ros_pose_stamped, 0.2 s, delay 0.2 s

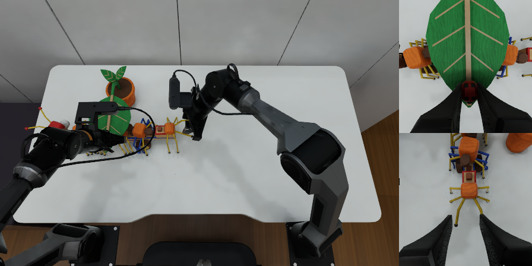R 320 26 148, -6 40 -91, 100 2 -6, 42. L 267 267 152, 34 -2 -94, 0 -100 2, 20. Camera -1 -1 854, 38 -1 -93, -2 -100 1
right_pose: {position: {x: 0.3197, y: 0.0262, z: 0.1479}, orientation: {x: -0.691, y: -0.693, z: -0.121, w: 0.168}}
right_gripper: {position: 0.0424}
left_pose: {position: {x: 0.2672, y: 0.2666, z: 0.1521}, orientation: {x: 0.985, y: -0.001, z: 0.170, w: 0.010}}
left_gripper: {position: 0.0196}

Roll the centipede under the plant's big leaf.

right_pose: {position: {x: 0.3241, y: 0.0265, z: 0.1535}, orientation: {x: -0.695, y: -0.687, z: -0.135, w: 0.167}}
right_gripper: {position: 0.0428}
left_pose: {position: {x: 0.2658, y: 0.2679, z: 0.1316}, orientation: {x: 0.987, y: -0.011, z: 0.163, w: 0.003}}
left_gripper: {position: 0.0000}
